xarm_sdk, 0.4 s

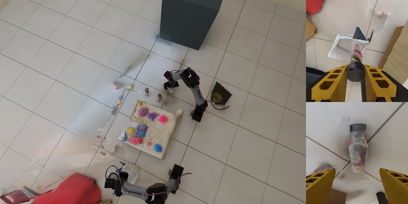R 326 -466 -140, -1 1 -100, -79 -61 1, 92. L 384 448 55, 9 3 -100, 20 -98 -1, 30. Camera 292 104 1285, 10 -24 -97, -92 -40 1
right.set_servo_cartesian([325.8, -465.9, -139.6, 179.7, 0.9, -52.3])
right.set_gripper_position(840)
left.set_servo_cartesian([383.8, 448.3, 55.3, -179.4, -5.5, 11.4])
left.set_gripper_position(272)

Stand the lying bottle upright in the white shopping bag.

right.set_servo_cartesian([322.4, -467.9, -155.5, 179.6, 1.1, -51.9])
right.set_gripper_position(850)
left.set_servo_cartesian([382.0, 447.6, 39.3, -179.4, -3.0, 11.4])
left.set_gripper_position(0)
